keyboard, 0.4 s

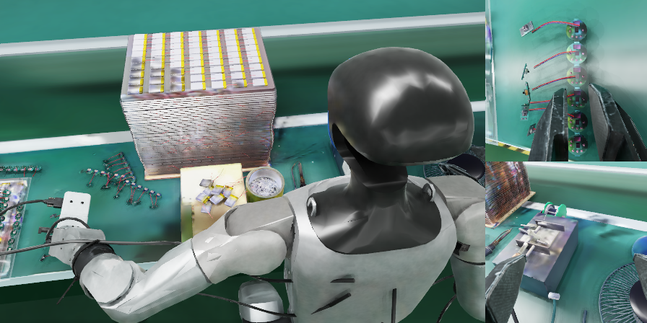R 420 542 435, -46 29 84, 88 4 47, 82. L -367 700 345, -43 79 45, 90 42 12, 14. Camera 723, 0 79 62, 100 0 0

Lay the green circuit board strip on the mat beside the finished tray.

L> f6 z11
